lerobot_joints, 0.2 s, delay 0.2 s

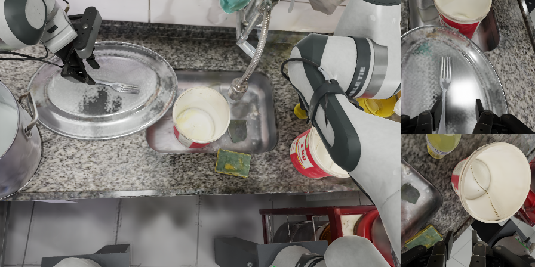R joints -66 -25 67 -132 13 102 35, 389 -293 385, -32 -16 -93, -64 -68 34, 30. L joints 48 27 -47 -113 -1 119 101, 550 275 284, -20 -35 -91, -97 17 15, 50. Camera 181 123 1084, 24 -16 -96, -4 -99 16
{"right_j1.pos": -66.3, "right_j2.pos": -25.2, "right_j3.pos": 67.5, "right_j4.pos": -131.6, "right_j5.pos": 12.8, "right_j6.pos": 101.6, "right_j7.pos": 34.6, "right_grip.pos": 34, "left_j1.pos": 47.8, "left_j2.pos": 26.8, "left_j3.pos": -46.8, "left_j4.pos": -113.1, "left_j5.pos": -0.9, "left_j6.pos": 119.4, "left_j7.pos": 100.5, "left_grip.pos": 56}

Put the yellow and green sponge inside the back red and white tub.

{"right_j1.pos": -66.2, "right_j2.pos": -25.2, "right_j3.pos": 67.4, "right_j4.pos": -131.9, "right_j5.pos": 12.9, "right_j6.pos": 101.8, "right_j7.pos": 34.4, "right_grip.pos": 34, "left_j1.pos": 47.9, "left_j2.pos": 25.9, "left_j3.pos": -47.4, "left_j4.pos": -114.5, "left_j5.pos": -1.6, "left_j6.pos": 120.3, "left_j7.pos": 100.3, "left_grip.pos": 96}
